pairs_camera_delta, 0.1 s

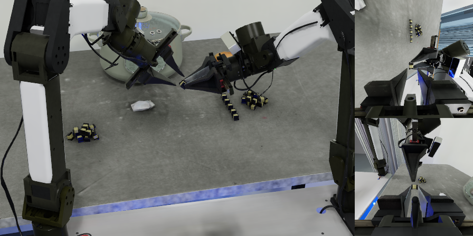R 26 -79 1234, -95 31 -4, -21 -53 82, 17. L -3 -91 1214, 72 49 49, 66 -70 -27, 26. Camera 748, 0 -85 -53

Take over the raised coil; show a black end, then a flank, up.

R: position x=+0 y=-2 z=-2 rotation rx=+0.0 ry=-0.6 rz=+0.0 grip=-17 | L: position x=+1 y=+1 z=+2 rotation rx=-0.1 ry=-0.2 rz=-0.5 grip=+1
